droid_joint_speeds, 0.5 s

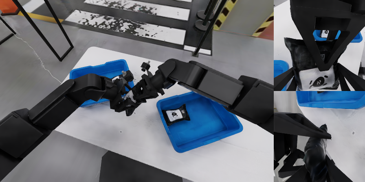R joints -40 27 64 -103 -103 -32 59, 432 23 173, -26 71 -65, 21 -62 -76, 19. L joints 20 -32 -42 102 54 -35 -55, 432 39 159, 3 -76 -64, -96 -20 19, 68. Torso joints 41. Base. Camera 217 24 600, 50 0 -87, 0 -100 0

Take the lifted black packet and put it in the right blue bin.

[0.00, -0.03, 0.00, -0.01, 0.01, 0.00, -0.01, 0.88, 0.00, 0.00, -0.01, 0.00, 0.00, 0.01, 0.00, 0.11, 0.000, 0.000, 0.000, 0.000]
